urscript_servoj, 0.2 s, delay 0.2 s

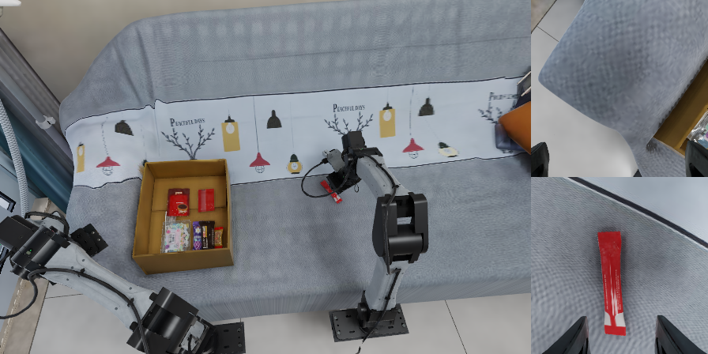R joints -2 111 84 -48 -7 -27, 420 -225 70, 26 11 -96, 43 -90 2, 43. L joints 57 84 95 -76 9 19, 200 487 261, 36 25 -90, 59 -81 1, 86. Camera -89 48 985, 53 -3 -85, -10 -99 -3
servoj([-0.0289, 1.9319, 1.4607, -0.8437, -0.1150, -0.4673]) # right
rq_move(144) # right
servoj([0.9947, 1.4725, 1.6580, -1.3284, 0.1654, 0.3286]) # left
rq_move(33) # left

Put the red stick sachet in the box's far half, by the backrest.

servoj([-0.0259, 1.9469, 1.4464, -0.8298, -0.1322, -0.4767]) # right
rq_move(147) # right
servoj([1.0346, 1.4609, 1.7019, -1.3773, 0.1973, 0.3761]) # left
rq_move(32) # left
